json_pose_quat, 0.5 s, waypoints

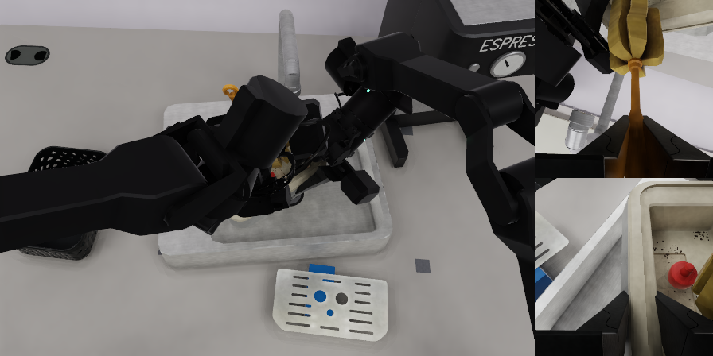R 356 -37 106, -36 59 -72, 79 60 9, 21. L 363 28 253, 85 -10 -52, -5 96 -27, 12. Camera -4 -6 710, 52 2 -85, 4 -100 0
{"right": {"position": [0.356, -0.037, 0.106], "rotation": [0.312, -0.398, -0.838, -0.204], "gripper": 0.021}, "left": {"position": [0.363, 0.028, 0.253], "rotation": [0.479, -0.087, 0.867, -0.107], "gripper": 0.012}}

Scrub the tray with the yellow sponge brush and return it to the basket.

{"right": {"position": [0.357, -0.039, 0.105], "rotation": [0.311, -0.398, -0.839, -0.204], "gripper": 0.000}, "left": {"position": [0.376, 0.017, 0.206], "rotation": [0.480, -0.091, 0.865, -0.110], "gripper": 0.000}}
